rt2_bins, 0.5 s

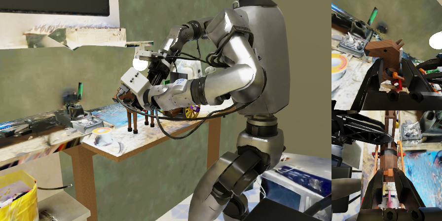R 224 180 119, 1 65 -76, 100 0 2, 17. L 221 256 114, 98 -13 -17, -2 -83 56, 33. Camera -363 749 302, 64 -71 -29, -74 -67 0

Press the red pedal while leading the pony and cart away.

0 129 120 145 131 128 126 198 128 128 128 128 128 128 255
